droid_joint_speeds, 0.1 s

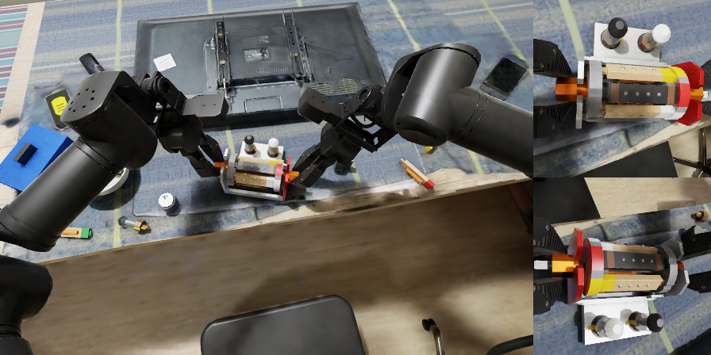R joints -79 -51 75 -107 -64 66 39, 433 -90 64, -8 51 -86, 92 -28 -26, 29. L joints -76 36 -74 -85 4 31 -87, 494 98 65, -12 -29 -95, -95 30 3, 29. Camera 184 30 691, 38 -7 -92, -17 -98 0

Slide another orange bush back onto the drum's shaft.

[-0.12, 0.34, 0.28, 0.91, 0.21, -0.12, 1.07, 1.00, 0.00, 0.00, 0.00, 0.00, 0.00, 0.00, 0.00, 1.00]
